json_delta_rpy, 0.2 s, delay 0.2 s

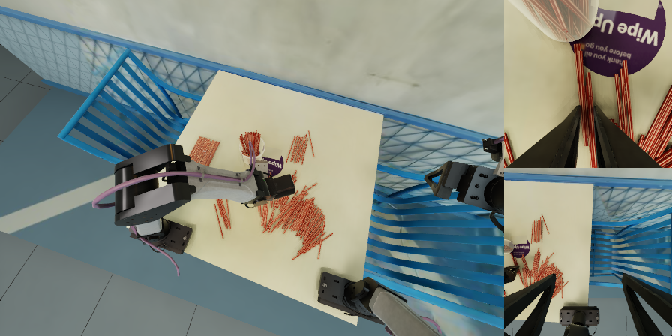R 275 -356 317, 46 -1 -89, 0 -100 1, 90. L 238 50 15, 37 10 -92, 24 -97 0, 17. Camera 40 12 699, 36 11 -93, 29 -96 0

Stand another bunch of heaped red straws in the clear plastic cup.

{"left": {"position": {"x": -3.1, "y": -1.1, "z": 35.2}, "rotation": {"roll": 0.1, "pitch": -0.3, "yaw": 3.1}, "grip": 0.16}}
